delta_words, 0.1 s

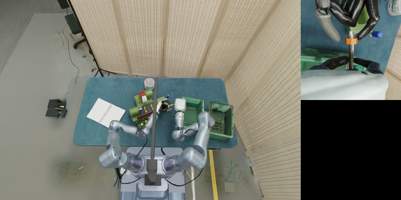R 188 1175 598, -4 94 34, -12 -34 93, 9, tips 1 107 99, -20 120 129, -26 79 87, -42 75 79, -59 69 78. L 135 1171 586, 99 0 12, -12 0 99, 34, tips 3 89 120, 21 122 145, 30 69 105, 44 68 91, 58 62 77. Camera 1407, -2 88 48, 100 2 0

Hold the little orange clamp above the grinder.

R right 0 tipaway 0 close 9t500500500 L right 3 down 1 away 1 tipaway 0 close 34t498506490i500494499m500500500
